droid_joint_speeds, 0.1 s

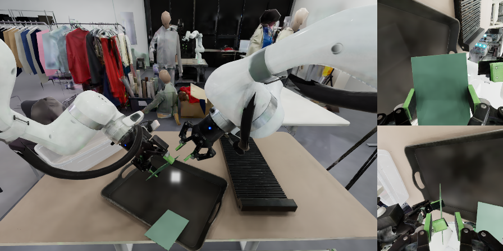R joints 32 -7 6 -136 56 148 32, 422 -5 174, 10 62 -78, -55 -62 -56, 37. L joints -25 2 2 -133 -62 119 31, 402 55 122, -25 -74 -62, -10 -62 78, 80. Camera -23 -10 533, 87 -2 -49, -1 -100 2

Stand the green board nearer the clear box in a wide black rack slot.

[0.02, 0.13, 0.02, 0.06, 0.04, 0.07, -0.04, 0.66, 0.00, 0.00, 0.00, 0.00, 0.00, 0.00, 0.00, 0.52]
